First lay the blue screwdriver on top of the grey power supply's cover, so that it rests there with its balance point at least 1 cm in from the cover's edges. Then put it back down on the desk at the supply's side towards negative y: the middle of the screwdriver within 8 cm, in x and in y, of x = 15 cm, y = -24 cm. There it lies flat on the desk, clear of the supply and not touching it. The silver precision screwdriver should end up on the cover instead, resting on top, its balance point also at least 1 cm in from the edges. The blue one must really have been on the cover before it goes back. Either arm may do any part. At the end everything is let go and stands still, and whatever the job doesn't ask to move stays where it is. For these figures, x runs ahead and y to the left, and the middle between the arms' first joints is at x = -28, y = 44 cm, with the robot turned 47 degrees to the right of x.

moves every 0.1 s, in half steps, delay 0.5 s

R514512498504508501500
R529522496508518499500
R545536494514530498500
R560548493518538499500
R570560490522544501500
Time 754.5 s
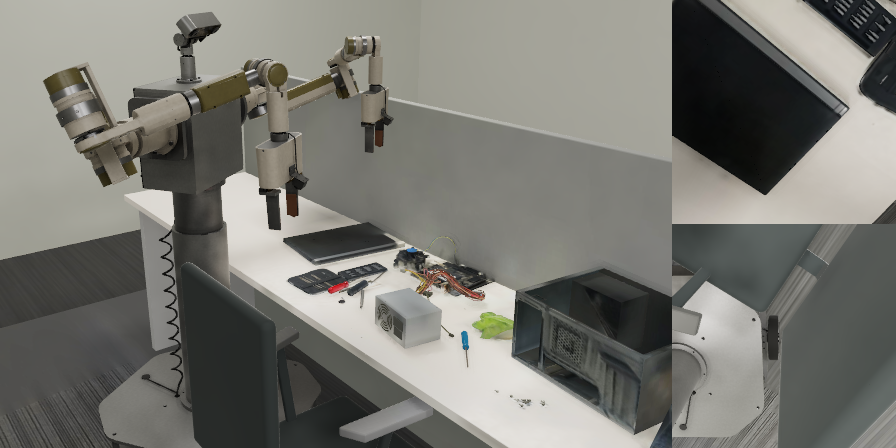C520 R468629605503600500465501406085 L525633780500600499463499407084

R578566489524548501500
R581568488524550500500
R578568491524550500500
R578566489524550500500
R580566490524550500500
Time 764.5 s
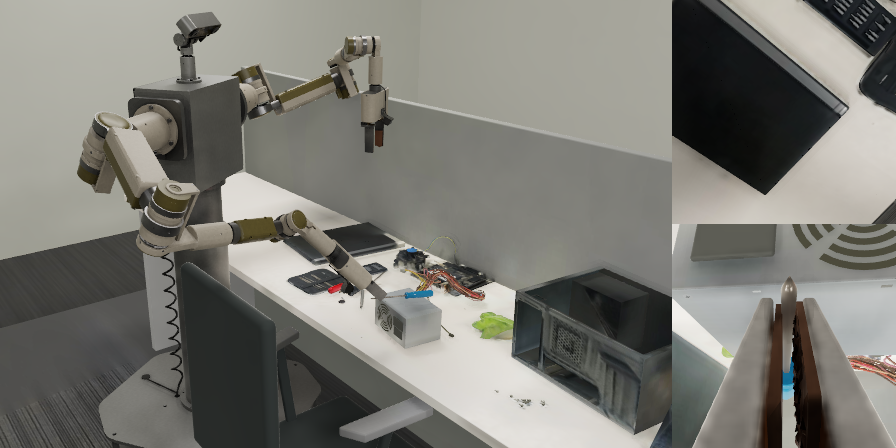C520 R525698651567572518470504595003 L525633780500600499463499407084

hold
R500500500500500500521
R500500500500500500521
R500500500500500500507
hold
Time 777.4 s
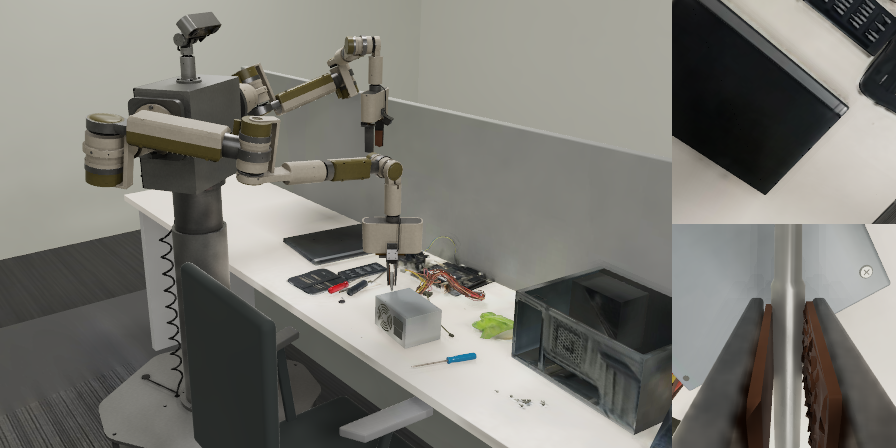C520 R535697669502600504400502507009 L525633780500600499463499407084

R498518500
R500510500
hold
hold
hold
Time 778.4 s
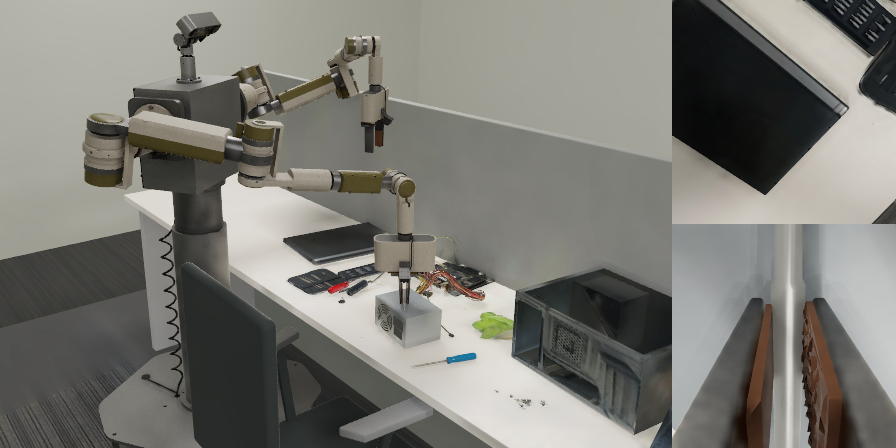C520 R540704662503600505400503508009 L525633780500600499463499407084

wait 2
R500482500500500500505
R500464498500500500505
R499440490500500498514
R499424480500500498513
R501424466500500500513
R500430458500500500510
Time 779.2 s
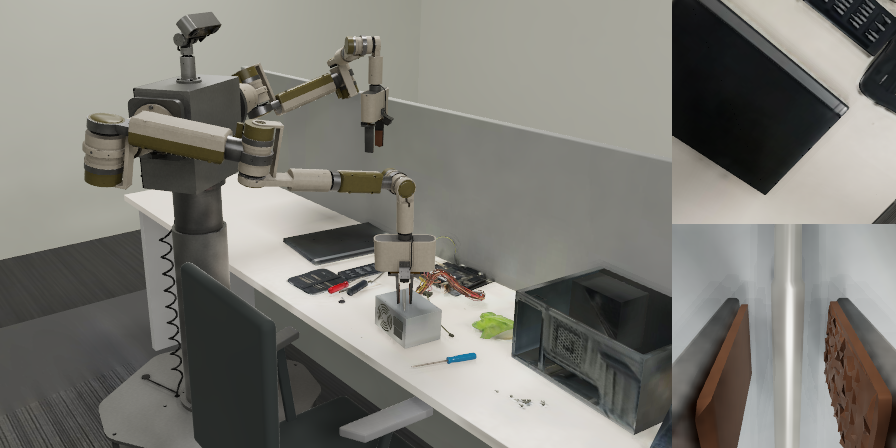C520 R540703662503600505400503508027 L525633780500600499463499407084

R500442462500500498509
R499452467500500498507
R500466476500500500506
R501474482
R499486492
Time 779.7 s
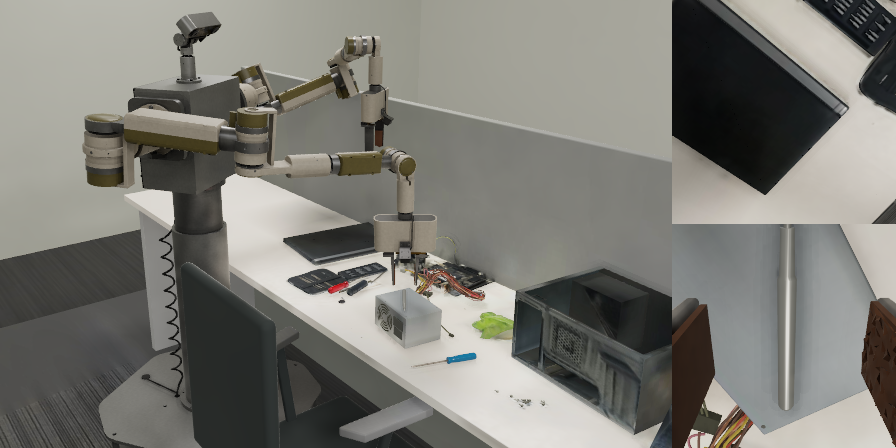C520 R539686656503600505400503508050 L525633780500600499463499407084

R500496498
hold
hold
hold
hold
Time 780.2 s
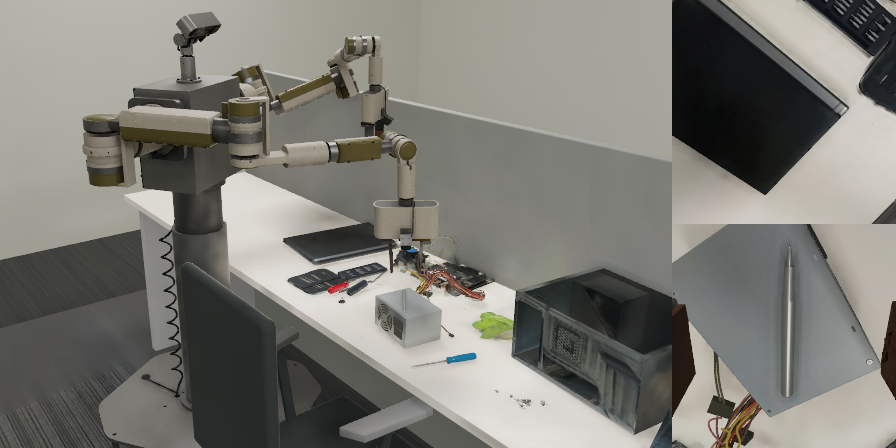C520 R539677650504600505400503508061 L525633780500600499463499407084

hold
hold
hold
hold
hold
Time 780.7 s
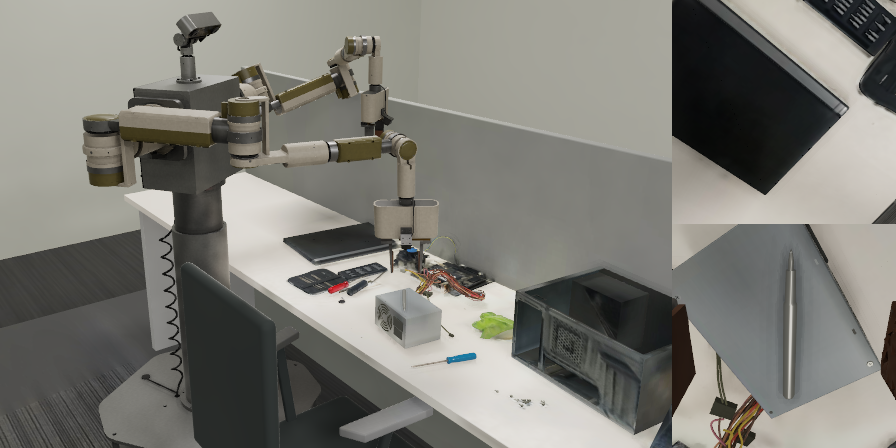C520 R539677650504600505400503508061 L525633780500600499463499407084

hold
hold
hold
hold
hold
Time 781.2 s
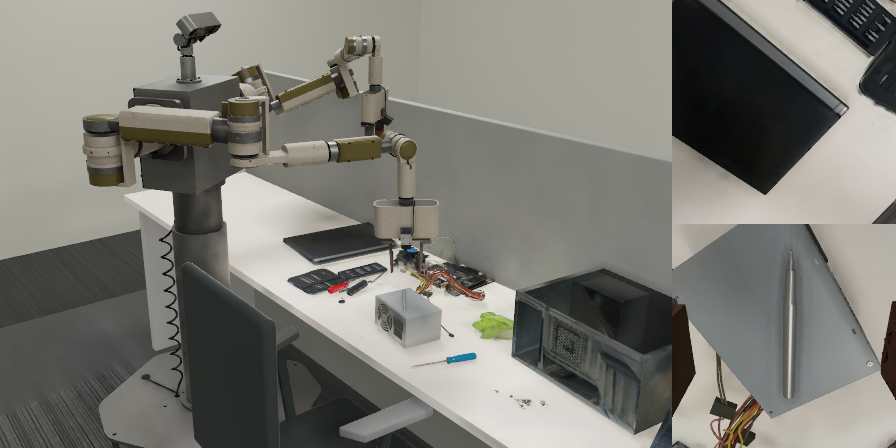C520 R539677650504600505400503508061 L525633780500600499463499407084

done
